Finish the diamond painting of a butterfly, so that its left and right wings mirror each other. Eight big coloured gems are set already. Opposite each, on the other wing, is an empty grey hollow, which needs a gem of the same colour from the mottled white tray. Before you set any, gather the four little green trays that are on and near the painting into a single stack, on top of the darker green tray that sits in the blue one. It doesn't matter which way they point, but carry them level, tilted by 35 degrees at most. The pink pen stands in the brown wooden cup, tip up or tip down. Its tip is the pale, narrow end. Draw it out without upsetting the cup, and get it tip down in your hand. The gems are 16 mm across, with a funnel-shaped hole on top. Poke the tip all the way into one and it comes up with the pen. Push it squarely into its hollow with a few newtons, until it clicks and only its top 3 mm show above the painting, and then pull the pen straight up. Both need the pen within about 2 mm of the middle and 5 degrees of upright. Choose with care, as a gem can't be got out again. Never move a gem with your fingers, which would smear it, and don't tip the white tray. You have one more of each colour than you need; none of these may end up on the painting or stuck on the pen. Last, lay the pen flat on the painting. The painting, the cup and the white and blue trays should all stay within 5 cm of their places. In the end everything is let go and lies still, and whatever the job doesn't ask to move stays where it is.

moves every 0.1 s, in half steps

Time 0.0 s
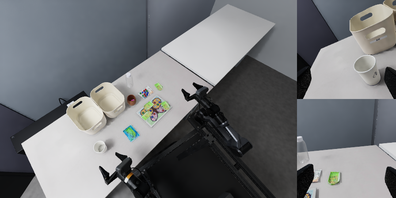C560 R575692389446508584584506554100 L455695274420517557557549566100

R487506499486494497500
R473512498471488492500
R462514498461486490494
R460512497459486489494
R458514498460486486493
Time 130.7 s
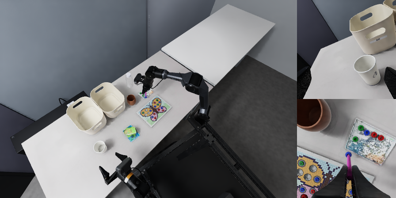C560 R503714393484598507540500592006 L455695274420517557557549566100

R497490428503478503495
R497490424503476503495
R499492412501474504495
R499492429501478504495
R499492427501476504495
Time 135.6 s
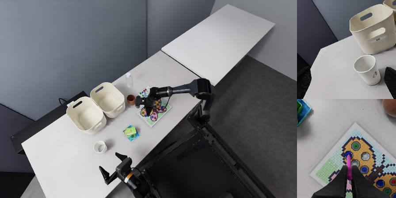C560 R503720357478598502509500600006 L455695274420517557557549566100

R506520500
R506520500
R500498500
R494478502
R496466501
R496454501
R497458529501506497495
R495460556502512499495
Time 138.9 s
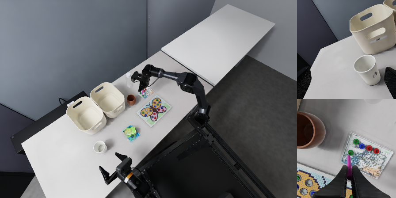C560 R496715400482598509543500590006 L455695274420517557557549566100

R504504509
R504504509
R504502509
R503502507
R502500506
hold
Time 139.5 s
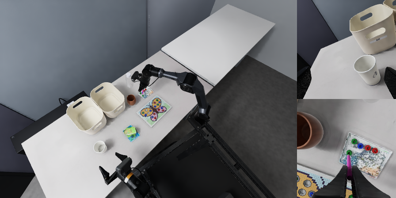C560 R497716401482598509544500590006 L455695274420517557557549566100

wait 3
R500502500
R501504502
R499506503
R501510502
R500510500
R500510500
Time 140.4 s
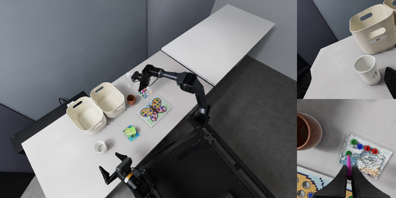C560 R497717402482598509545500589006 L455695274420517557557549566100

R500510500
R502512499
R502512499
R502512499
R500514500
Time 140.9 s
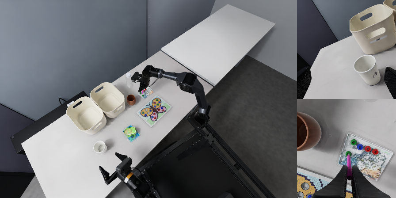C560 R497718402482598509545500589006 L455695274420517557557549566100

R500516500
R504520499
R505522496
R505518496
R505516496
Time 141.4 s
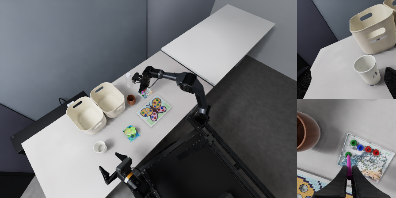C560 R497720402482598510545500589006 L455695274420517557557549566100

R505514496
R505514496
R501496497
R498476501
R498462501
R499448498
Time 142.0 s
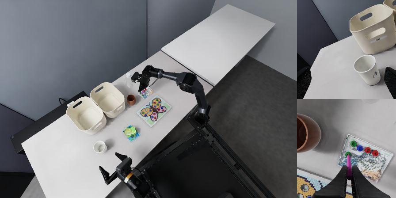C560 R496718402482598509545500589006 L455695274420517557557549566100

R508452473499494498495
R518460448499488498495
R521470425500482500495
R524480409500478500495
R519486413501478502495
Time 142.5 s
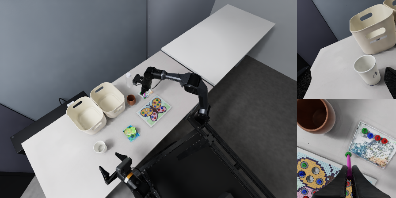C560 R501714391484598507538500592006 L455695274420517557557549566100

R515488414501476504495
R517486413502476506495
R516486416502476506495
R515486414502476506495
R515488419502478506495
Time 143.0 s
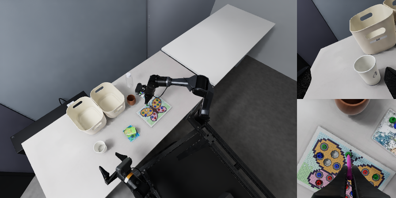C560 R505714375483598505525499597006 L455695274420517557557549566100

R513488426501478504495
R508486445501484504495
R506490457501488504495
R507492463500490504495
R507494465500492504495
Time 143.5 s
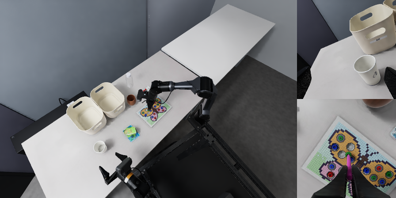C560 R508715365482598503516499599006 L455695274420517557557549566100

R504492468501492504495
R501492471501494504495
R501490480500496504495
R500492489
R500496494
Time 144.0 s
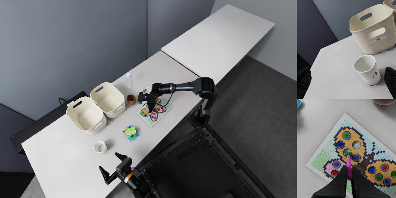C560 R509716362482598503514499599006 L455695274420517557557549566100

R497498493
R497498493
R497496493
R497496493
R497496493
